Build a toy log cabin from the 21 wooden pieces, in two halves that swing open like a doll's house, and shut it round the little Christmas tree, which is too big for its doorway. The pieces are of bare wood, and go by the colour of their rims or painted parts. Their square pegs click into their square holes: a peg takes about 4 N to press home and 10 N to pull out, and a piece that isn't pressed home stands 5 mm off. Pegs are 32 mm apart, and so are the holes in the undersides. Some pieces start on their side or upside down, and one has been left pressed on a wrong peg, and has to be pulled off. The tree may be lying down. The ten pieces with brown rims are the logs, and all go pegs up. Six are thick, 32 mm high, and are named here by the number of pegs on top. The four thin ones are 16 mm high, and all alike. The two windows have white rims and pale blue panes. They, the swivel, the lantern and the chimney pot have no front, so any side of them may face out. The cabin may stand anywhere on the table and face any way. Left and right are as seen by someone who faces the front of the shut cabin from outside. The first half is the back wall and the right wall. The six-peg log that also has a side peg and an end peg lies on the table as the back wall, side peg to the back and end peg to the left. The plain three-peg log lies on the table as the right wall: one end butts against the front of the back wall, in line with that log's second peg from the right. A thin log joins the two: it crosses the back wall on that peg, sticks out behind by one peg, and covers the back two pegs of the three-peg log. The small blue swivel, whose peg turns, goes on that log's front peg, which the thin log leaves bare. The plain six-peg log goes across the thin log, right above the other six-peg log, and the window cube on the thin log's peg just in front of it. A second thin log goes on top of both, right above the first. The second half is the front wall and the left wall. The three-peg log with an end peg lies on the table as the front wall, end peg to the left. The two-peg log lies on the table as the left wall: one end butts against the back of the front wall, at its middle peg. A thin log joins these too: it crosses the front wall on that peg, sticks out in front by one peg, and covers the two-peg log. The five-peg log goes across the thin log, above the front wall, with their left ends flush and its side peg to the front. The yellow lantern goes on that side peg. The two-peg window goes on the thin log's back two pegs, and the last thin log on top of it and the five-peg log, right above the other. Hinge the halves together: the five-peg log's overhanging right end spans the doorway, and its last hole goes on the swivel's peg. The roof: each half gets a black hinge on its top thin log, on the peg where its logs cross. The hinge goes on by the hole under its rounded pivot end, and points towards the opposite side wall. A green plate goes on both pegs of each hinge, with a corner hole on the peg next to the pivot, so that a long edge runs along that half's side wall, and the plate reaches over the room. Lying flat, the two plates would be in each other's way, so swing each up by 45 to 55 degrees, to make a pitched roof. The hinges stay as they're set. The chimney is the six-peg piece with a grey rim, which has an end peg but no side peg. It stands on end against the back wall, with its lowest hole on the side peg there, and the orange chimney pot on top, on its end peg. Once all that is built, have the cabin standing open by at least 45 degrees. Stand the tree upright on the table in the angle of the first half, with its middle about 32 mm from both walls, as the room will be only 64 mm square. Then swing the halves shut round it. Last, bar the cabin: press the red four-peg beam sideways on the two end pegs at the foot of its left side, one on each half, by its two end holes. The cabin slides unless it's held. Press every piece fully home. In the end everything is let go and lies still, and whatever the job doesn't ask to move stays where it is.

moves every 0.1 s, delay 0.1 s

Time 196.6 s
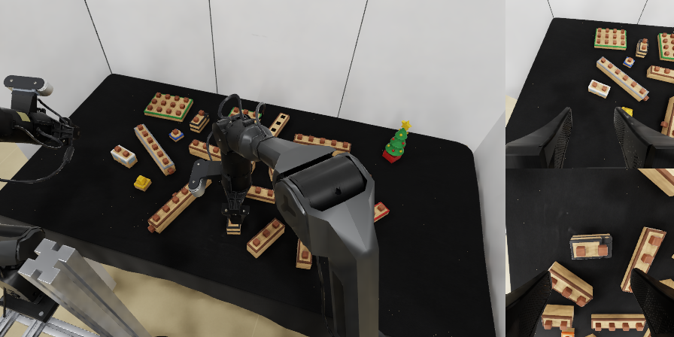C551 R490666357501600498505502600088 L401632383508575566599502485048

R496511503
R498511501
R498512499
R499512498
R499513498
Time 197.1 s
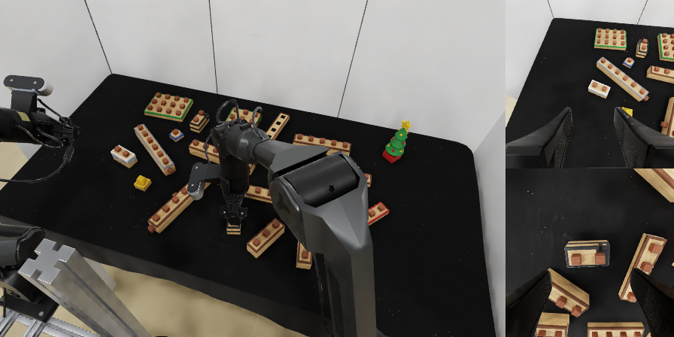C551 R489670358500600500504500600088 L401632383508574566599502485048

R500510498
R500507498
R500505498
R500504497
R500504497
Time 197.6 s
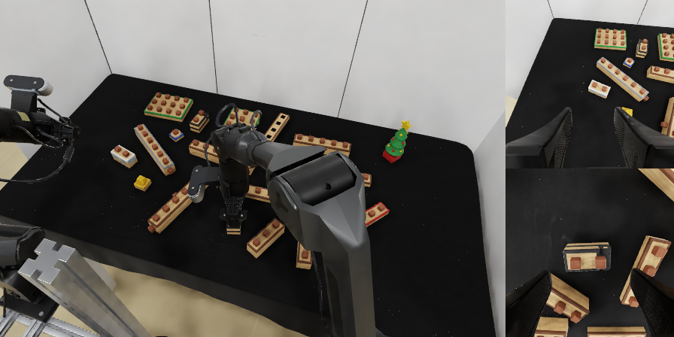C551 R489672358500600500504500600088 L401632383508574566599502485048

R500503498
R500502499
hold
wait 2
R498508500
R497515501
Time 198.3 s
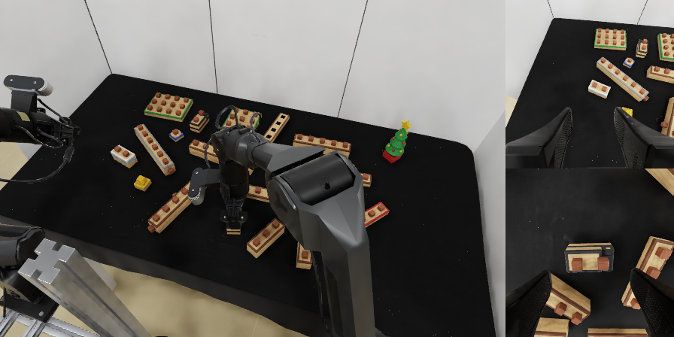C551 R489673358500600499503501600088 L401632383508574566599502485048

R497518501
R498514501
R499511501
R500509501
R500509501
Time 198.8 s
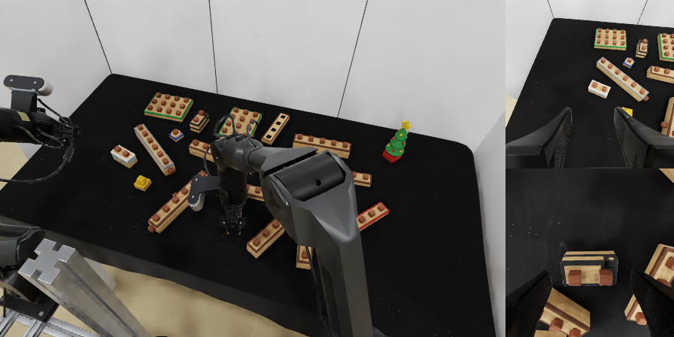C551 R488679358500600499503501600088 L401632383508574566599502485048

R500509501
R500508501
R501507501
R501506501
R501504500
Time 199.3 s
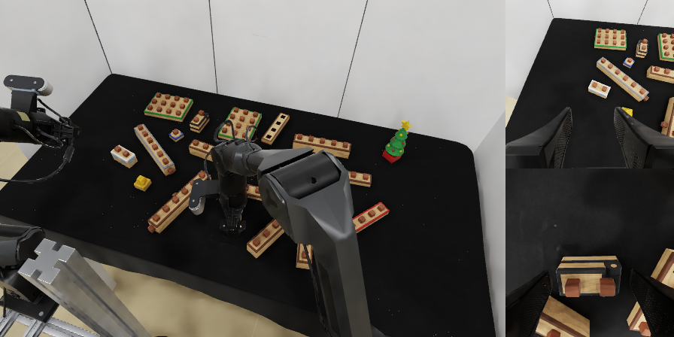C551 R488682358500600499503501600088 L401632383508574566599502485048

hold
R501500501500501499460
R501500501500501499460
R500499501500501499460
R500499501500501500460
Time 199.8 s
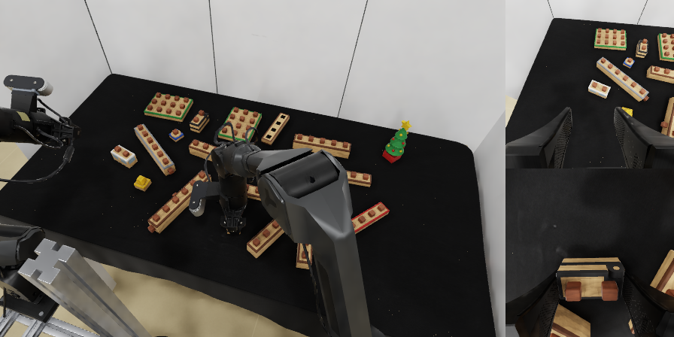C551 R488683357500600499503501600063 L401632383508574566599502485048

R500499501500501500460
R500499502501500500460
R500499502
hold
hold
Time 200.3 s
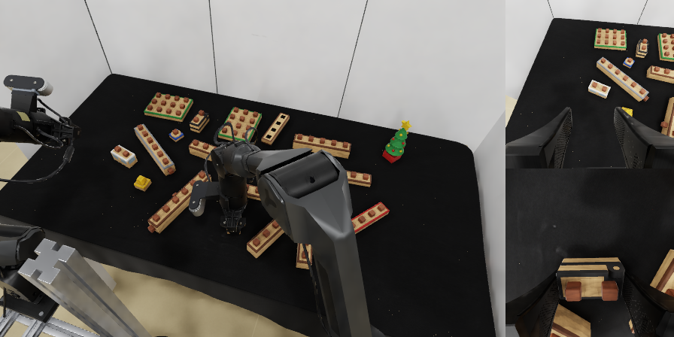C551 R488683357500600499503501600063 L401632383508574566599502485048

hold
R500488501
R499478501
R503465498500505500490
R507455493500509500490
R512462486500516500490
R516473483499520501490
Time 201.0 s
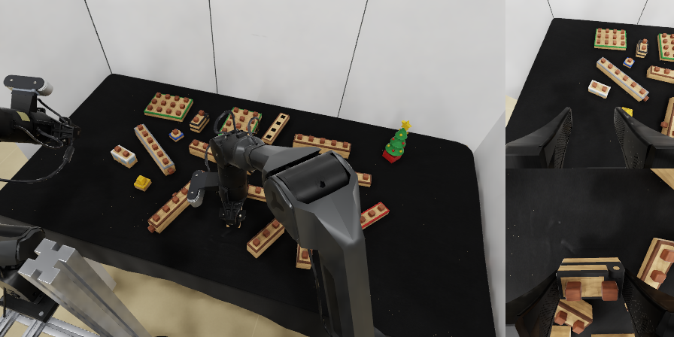C551 R489672357500600501511499599063 L401632383508574566599502485048

R520486478498523500490
R521493476498524500490
R521496475498525500490
R520496477499525501490
R519496478500525501490
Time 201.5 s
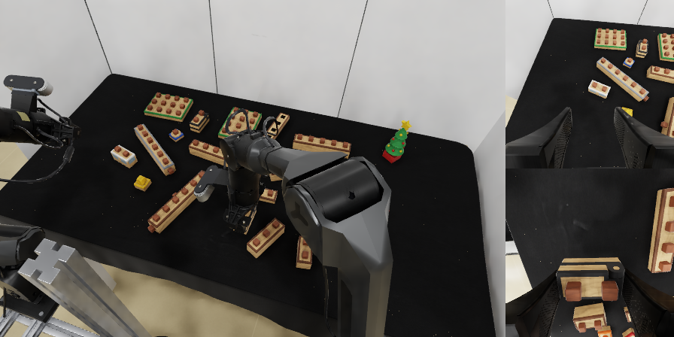C551 R497668347501600498546501589063 L401632383508574566599502485048

R519496479501524501490
R518497478501524501490
R518498478501524501490
R518499478501525501490
R519500477501525501490
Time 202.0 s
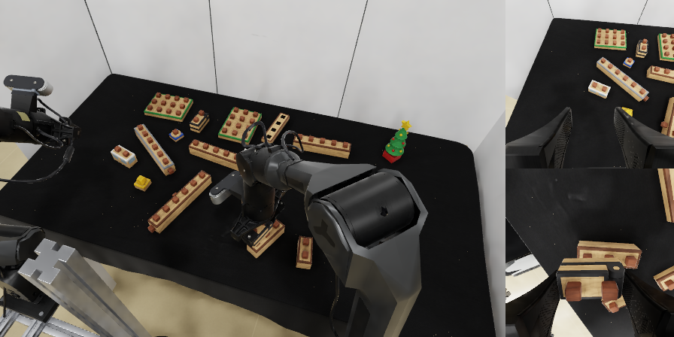C551 R503667340501600498570501571063 L401632383508574566599502485048

R519501477501524501490
R518501476500524501490
R518502476500524501490
R517502475501524501490
R517503474501525501490
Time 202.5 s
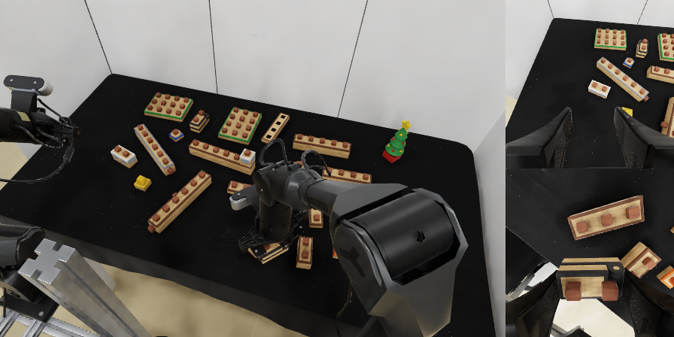C551 R511667330501600498590500544063 L401632383508574566599502485048

R517504474501525501490
R517506474500525501490
R516507474500524501490
R515511475501523501490
R513513477501521501490
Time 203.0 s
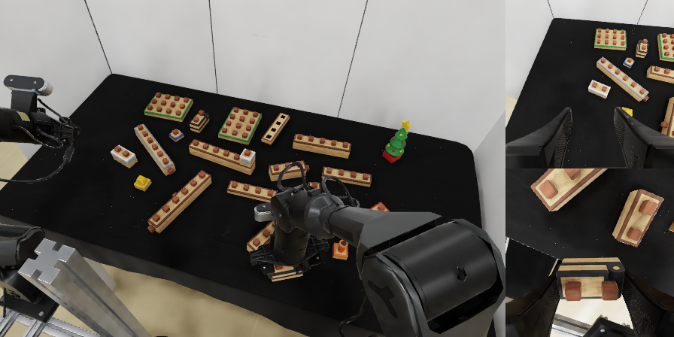C551 R517669320500600498599500512063 L401632383508574566599502485048

R511513482501517501490
R507513489501511501490
R504514494501506501490
R502514496501503500490
R502513496
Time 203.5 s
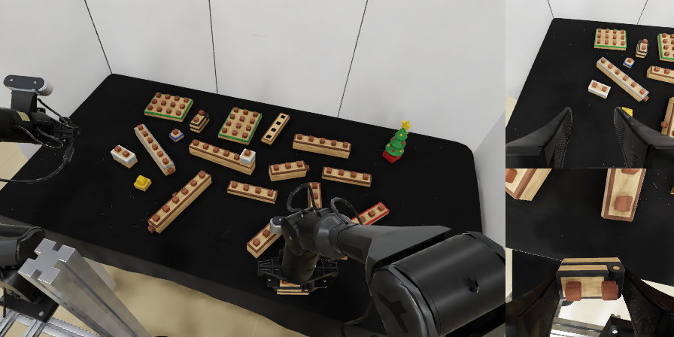C551 R520674316499600500600501497063 L401632383508574566599502485048

R503512495499502500490
R503512495
R503512495
R503512495
R502509495
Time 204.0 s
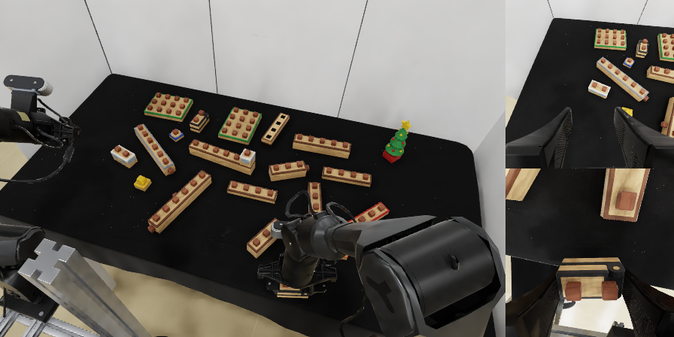C551 R520678316499600500600501496063 L401632383508574566599502485048

R502506495
R502504495
R502503495
R502503495
R502502496
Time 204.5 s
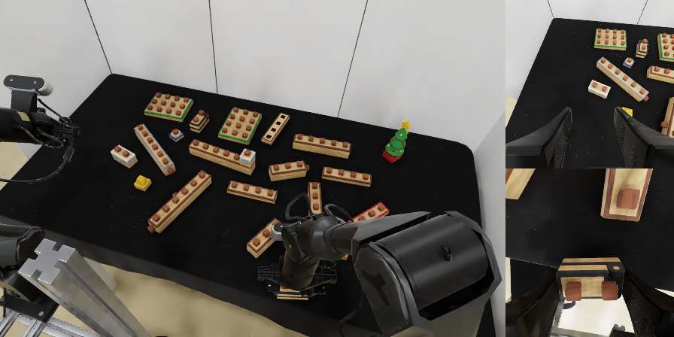C551 R520679315499600500600501496063 L401632383508574566599502485048

R501501497
hold
hold
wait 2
R500503500501501500490
R499506500
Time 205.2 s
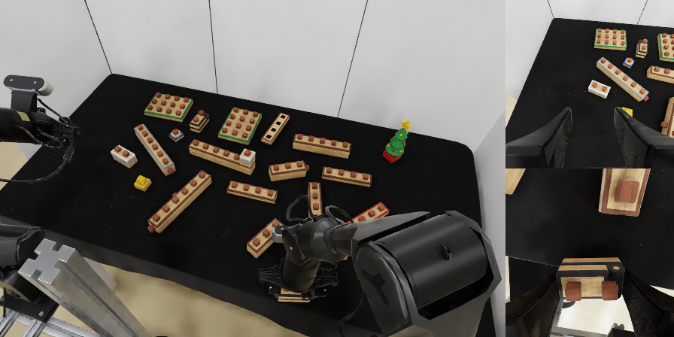C551 R521680314500600500600500495063 L401632383508574566599502485048

R499508500502500500490
R499508500
R500507500
R500505500501499499507
R500504500
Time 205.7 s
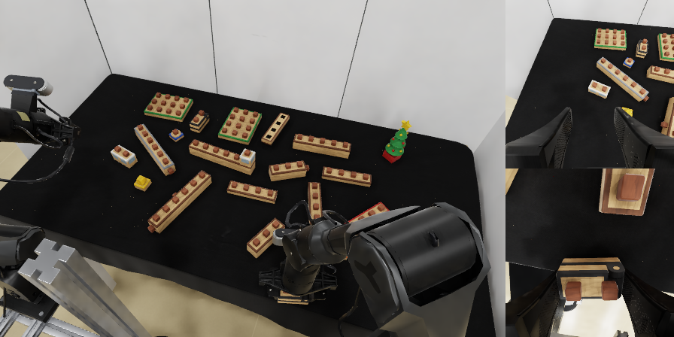C551 R521682314499600501600501494063 L401632383508574566599502485048

R500503500500499499514
hold
R499501500500499500494
R499500500500499500487
R500500500500499500493
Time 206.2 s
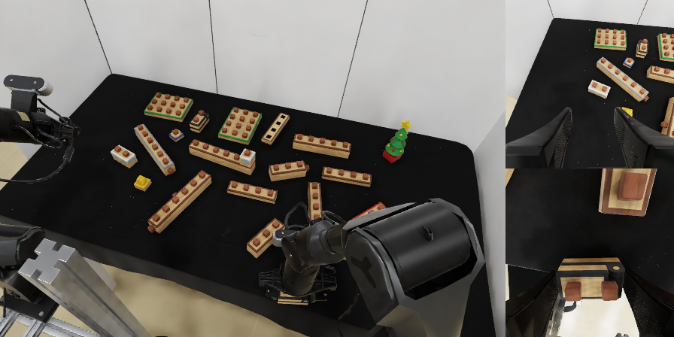C551 R521683314500600501600501494064 L401632383508574566599502485048

hold
hold
hold
R500500500500499500516
R500500500500499500516
R500500500500499500509
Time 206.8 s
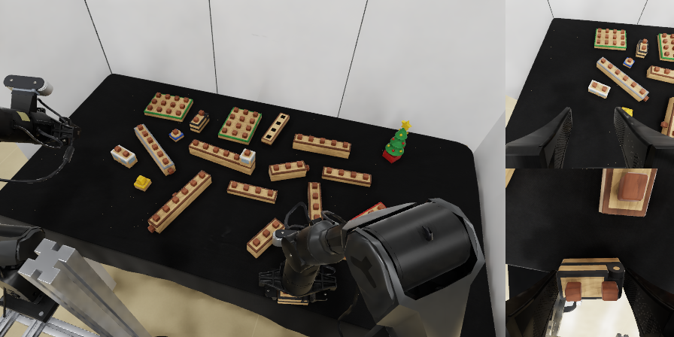C551 R521683314500600501600501494078 L401632383508574566599502485048

hold
hold
hold
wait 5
R499490501
R499481503
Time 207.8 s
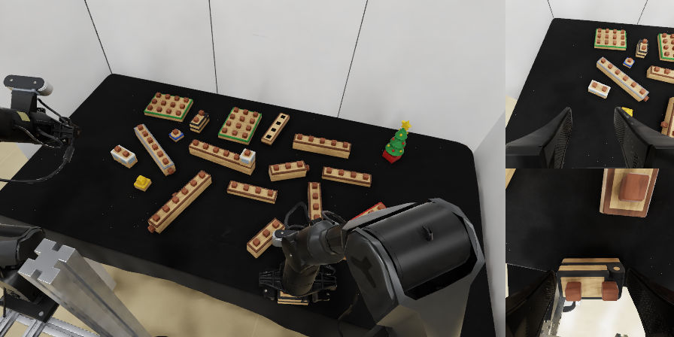C551 R521682315500600502600501495079 L401632383508574566599502485048

R497464507500503500500
R495451510500506500500
R490454517500514500494
R486463523499520501494
R484474528499524501487
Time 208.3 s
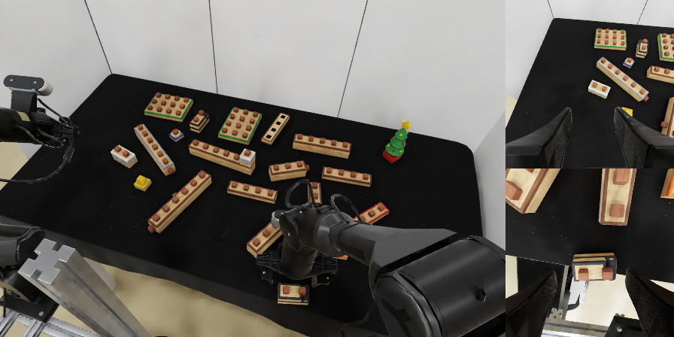C551 R518668321500600503599500485074 L401632383508574566599502485048

R483482530499525501489
R482490530498525501484
R482494531498525501489
R482496531498525501493
R482498531499525501500
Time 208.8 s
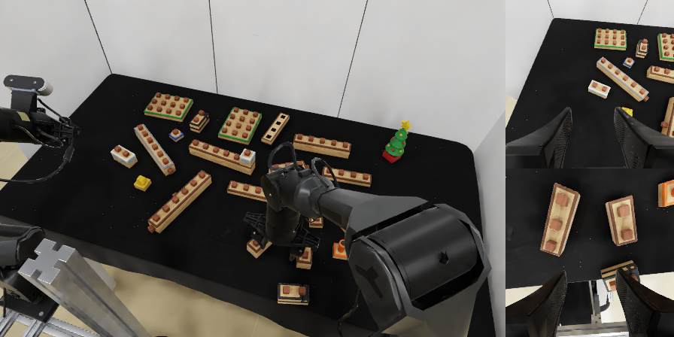C551 R512665334500600502589500454053 L401632383508574566599502485048

R483501528499524501500
R484503524499522501500
R487503520499518501500
R491506513499512501500
R494508507499508501500
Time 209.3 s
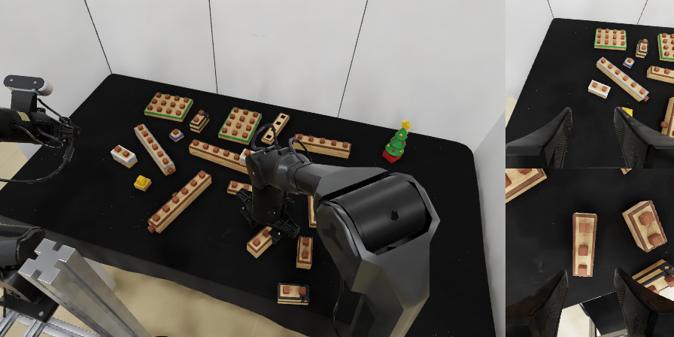C551 R507668344501600500574500433052 L401632383508574566599502485048

R496508503500505501500
R496507504501504501500
R496506504501503501500
R497507503
R498508502
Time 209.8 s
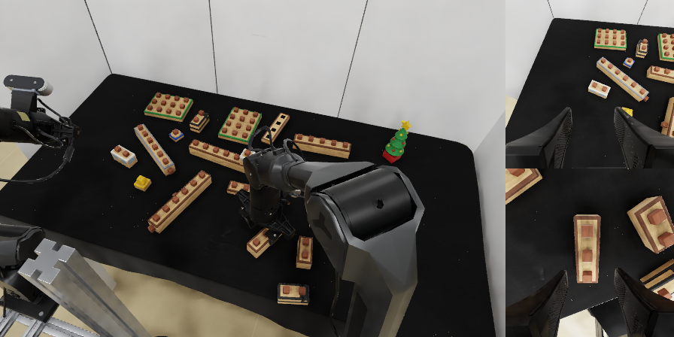C551 R506672345501600500572500431052 L401632383508574566599502485048

R498507501
R498504501
hold
hold
hold
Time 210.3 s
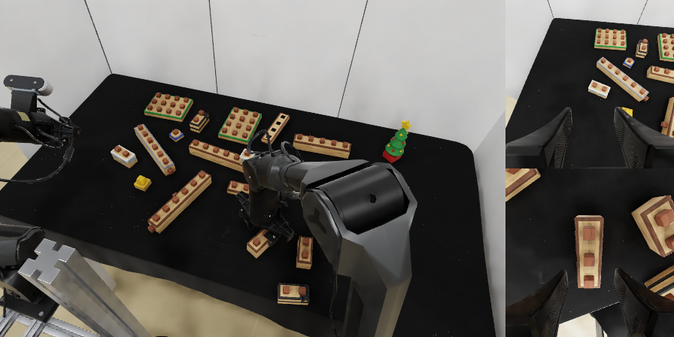C551 R506673345501600500572500431052 L401632383508574566599502485048

hold
hold
R498507500500502501500
R497514500
R497517499
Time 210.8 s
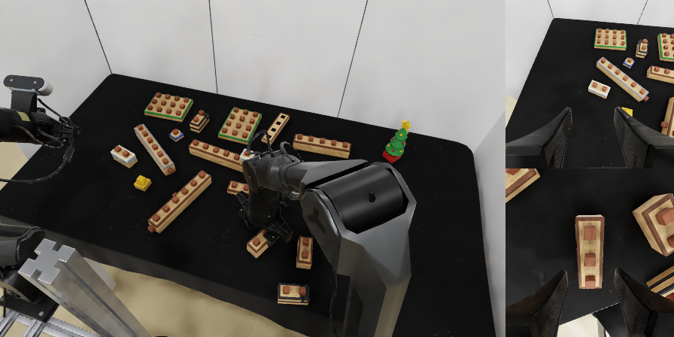C551 R505676345500600500570500429052 L401632383508574566599502485048

R498514499
R499512499
R500510500
R501510499
R501510499
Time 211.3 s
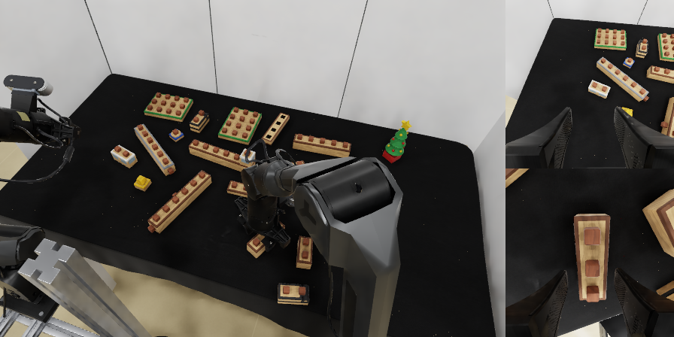C551 R505681345500600500570500429052 L401632383508574566599502485048

R501508499
R501507500
R501507500
R501505499
R502503499
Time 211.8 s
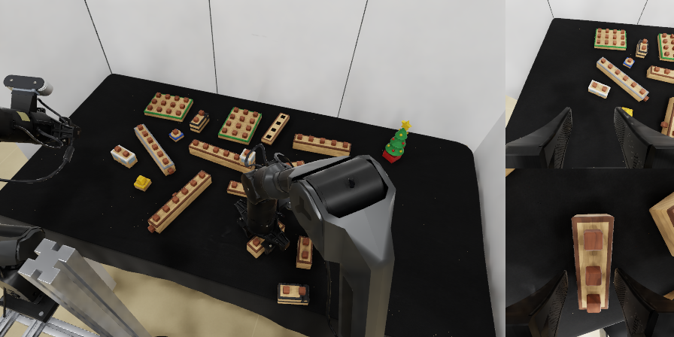C551 R505683345500600500570501429052 L401632383508574566599502485048

R502501499500500500460
R502501499500500500460
R502501499500500500462
R501500500500500500470
R501500499500500500470
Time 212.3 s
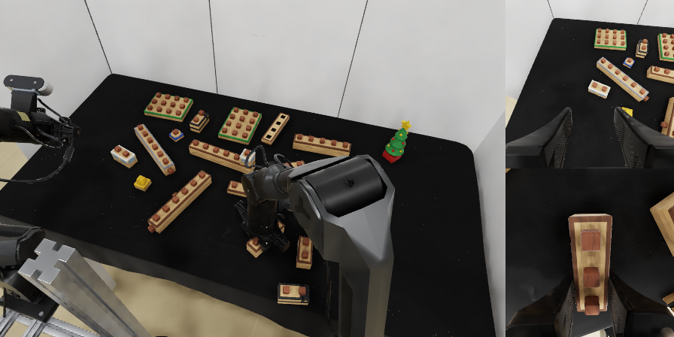C551 R505683345499600500570501429031 L401632383508574566599502485048

R501500499500500500470
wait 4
R500490500
R500480500
R497467505500495500490
R494458509501490500490
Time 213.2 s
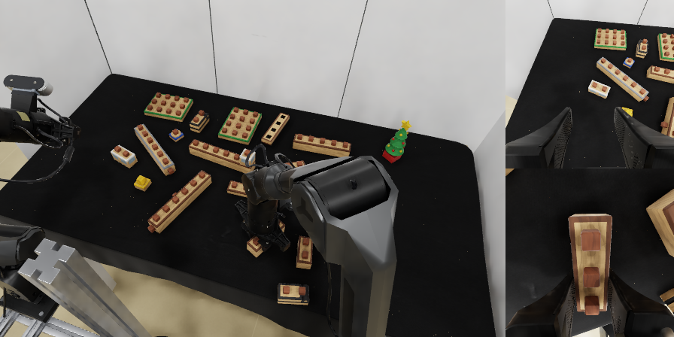C551 R505680344500600500571500429031 L401632383508574566599502485048

R490463515501483500490
R488472517501479500490
R487482517501476500490
R486488516501475500490
R486493516500475499490
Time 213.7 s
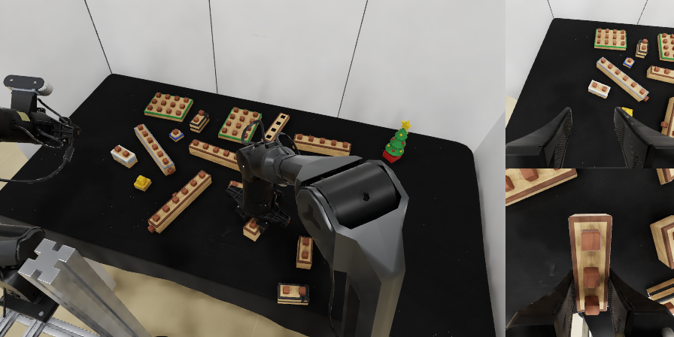C551 R501671351499600501588501453031 L401632383508574566599502485048

R485494516500475499490
R485494516501475499490
R485494516501475499490
R486494516501475499490
R486493516501475500490
